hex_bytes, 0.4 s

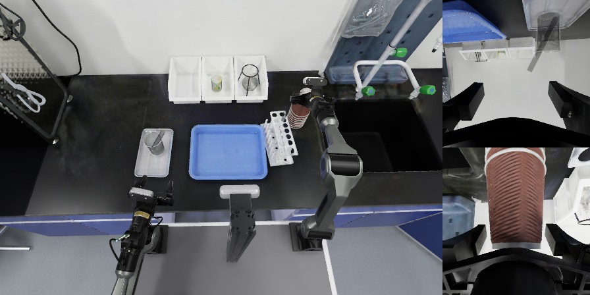R 362 856 694, 4 62 78, -100 -1 6, 82. L -238 880 317, 18 22 96, -98 -3 19, 86. Camera 1047, 0 89 46, 100 0 0

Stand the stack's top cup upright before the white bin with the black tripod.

8008008007FF80180425E800800800800800800000
